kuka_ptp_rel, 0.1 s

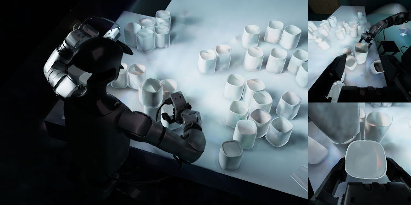R joints -36 -54 44 -2 44 19 28, 302 -73 67, 36 72 -59, 89 -46 -1, 72. L joints -42 68 9 -20 -43 60 -73, 264 113 270, 22 -87 -44, -97 -26 2, 79. Camera -559 -606 1220, 55 40 -74, 58 -81 0

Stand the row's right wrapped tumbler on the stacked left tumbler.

R: PTP_REL {A1 -0.20, A2 -1.30, A3 -0.76, A4 -0.59, A5 0.99, A6 0.45, A7 0.72}
R: GRIP(31.2)
L: GRIP(79.8)
